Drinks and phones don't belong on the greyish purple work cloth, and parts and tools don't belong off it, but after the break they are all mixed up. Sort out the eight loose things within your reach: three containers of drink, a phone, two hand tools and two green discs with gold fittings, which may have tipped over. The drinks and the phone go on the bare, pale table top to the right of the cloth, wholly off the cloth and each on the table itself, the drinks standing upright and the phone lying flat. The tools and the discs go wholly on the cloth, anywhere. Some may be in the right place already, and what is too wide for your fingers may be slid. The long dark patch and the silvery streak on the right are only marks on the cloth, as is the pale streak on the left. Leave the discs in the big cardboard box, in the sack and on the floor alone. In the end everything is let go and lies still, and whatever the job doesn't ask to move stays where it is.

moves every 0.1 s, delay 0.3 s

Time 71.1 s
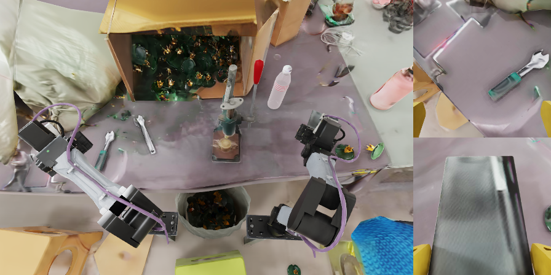C563 R611704363541565564584500446080 L385682334459583538568500573093

R586466525508507493490
R587469523507506493490
R587471522506505493490
R587475522506504492490
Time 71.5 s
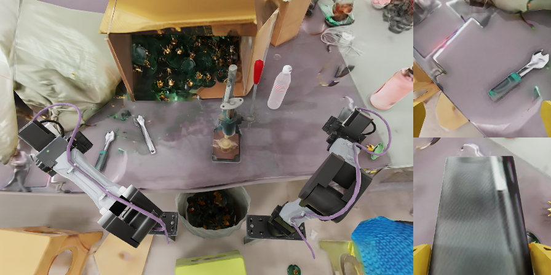C563 R637700366551564557575500433080 L385682334459583538568500573093

R587479520505504492490
R585489519504504492490
R584498518504504492490
R577513517504505493490
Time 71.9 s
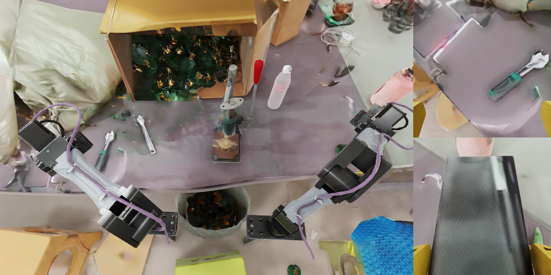C563 R664698369557563552567500426080 L385682334459583538568500573093

R572525516505507495490
R565534519505507495490
R561537523507507495490
R554526525507506494490
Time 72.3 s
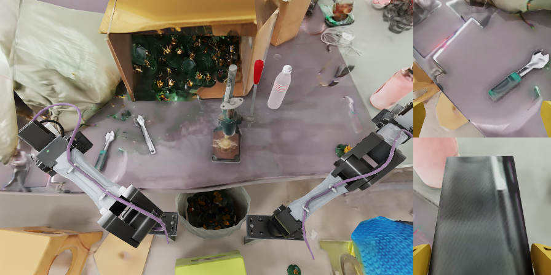C563 R687707372561563547562499421080 L385682334459583538568500573093

R549514525507504493490
R541498520507503492490
R534488516507502491490
R527485510506502492490
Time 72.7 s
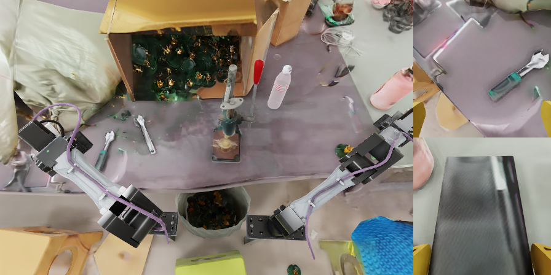C563 R700726378561565545559500419080 L385682334459583538568500573093

R523487508505502493490
R519496505504502495490
R515505502502502497490
R513510500501502499490
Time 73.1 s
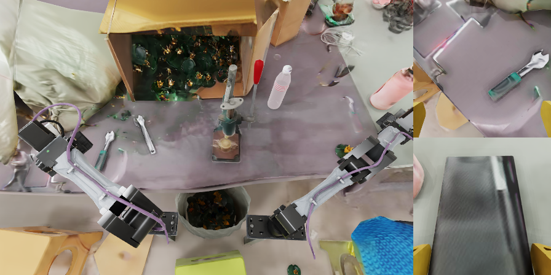C563 R706726382563563546559500419080 L385682334459583538568500573093

R512511499501502499490
R512503500502502497490
R511501499502502497490
R511500499502502497490
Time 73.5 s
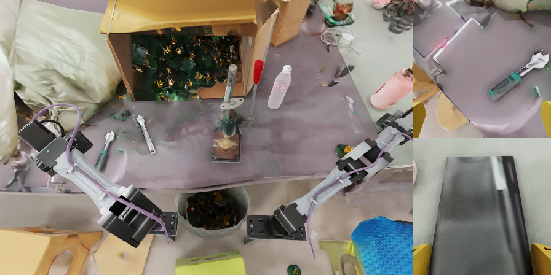C563 R707730383562565545559500419080 L385682334459583538568500573093

R511500499502502497490
R511501499503502497490
R511501499503502496490
R511501499503502496490
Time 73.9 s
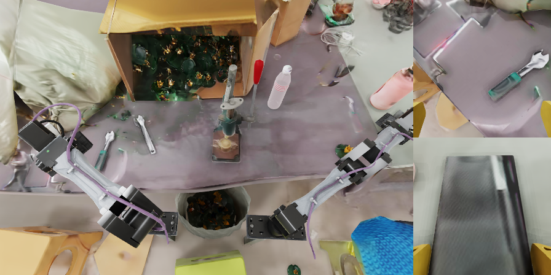C563 R707730383561565545559500419080 L385682334459583538568500573093

R511501499503502496490
R511501499503502497490
R511501499503502497490
R511501499502502496490
R510500499502502496490
R510500499502502496490
R510500499502502496514
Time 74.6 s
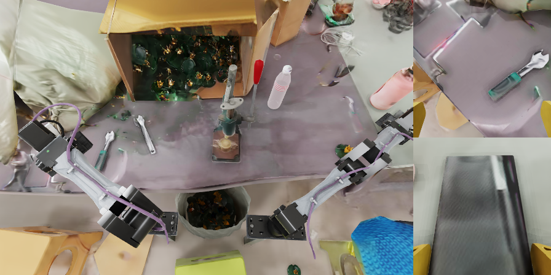C563 R707730383561565545558501419080 L385682334459583538568500573093

R510501499502502497514
R510501498502502497513
R508501499502501497500
R507502499
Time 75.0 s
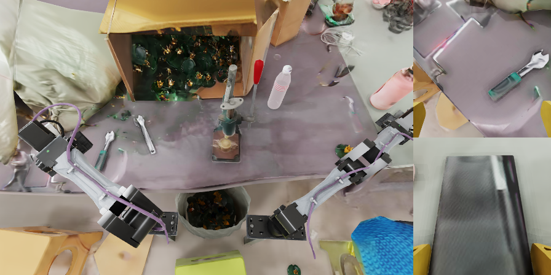C563 R707730383562564545558500419092 L385682334459583538568500573093

R506502500
R504504499
R504504499
R499490496500501500500
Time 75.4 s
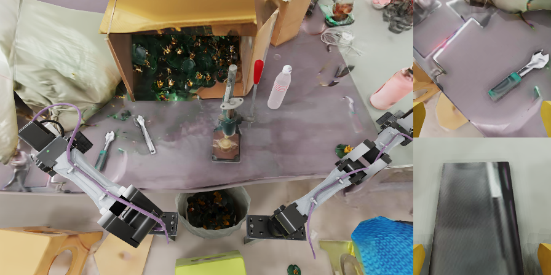C563 R708729383563563545558500418092 L385682334459583538568500573093

R495476493499501501500
R490454490
R488424490501500500500
R469409497502495500500
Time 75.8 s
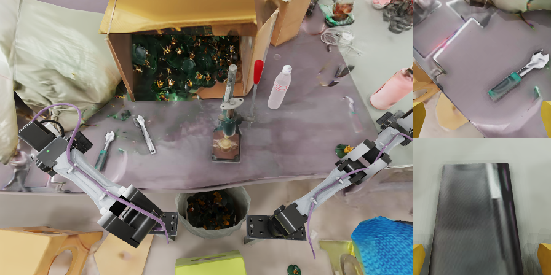C563 R708732382563564544557500418092 L385682334459583538568500573093

R451405505503491501500
R434419511504487500500
R426433519507483497500
R416456522507480498500
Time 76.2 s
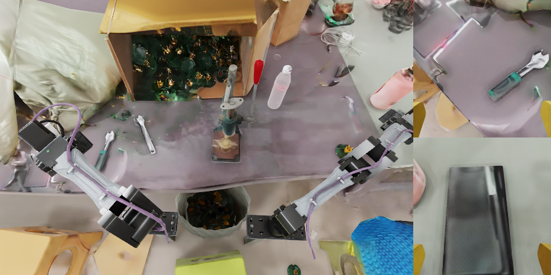C563 R702714378561566543557500418092 L385682334459583538568500573093

R416465523509479497500
R419467520511479494500
R420463519513478492500
R420460519516477490500
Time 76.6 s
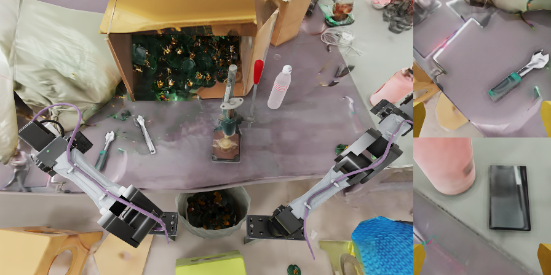C563 R677703381552568552568504427092 L385682334459583538568500573093

R420457521518476489500
R419459520519476488500
R418461519520475488500
R417462518521474488500
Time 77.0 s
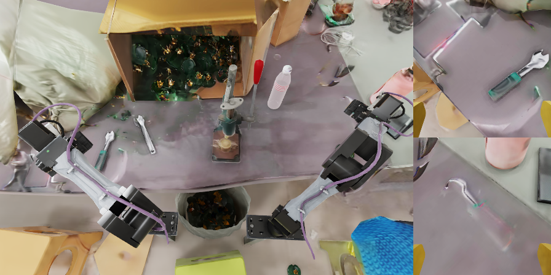C563 R651701384543563565580508440092 L385682334459583538568500573093

R416462516522473488500
R416461515523473488500
R414461513524472488500
R415461512525472489500
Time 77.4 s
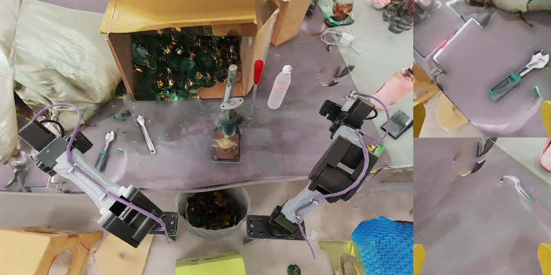C563 R625699387530552580591509460092 L385682334459583538568500573093

R417461509525472489500
R427462507524475490500
R436463505522477491500
R448465503520481492500
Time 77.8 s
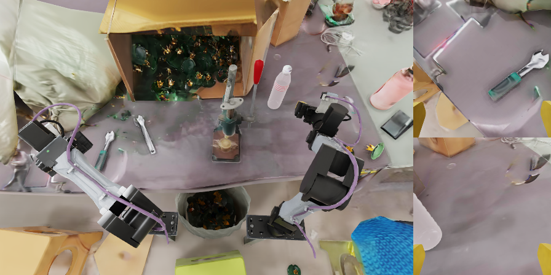C563 R599696391511537592599508485092 L385682334459583538568500573093

R454468501518483493500
R468472500514487494500
R479476499511491495500
R493482499507496496500
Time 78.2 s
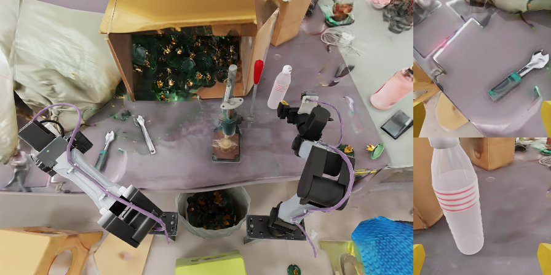C563 R583693393496524597600505503092 L385682334459583538568500573093

R500488499504499498500
R499490499503498498500
R498489499503498498500
R497489499503498498500
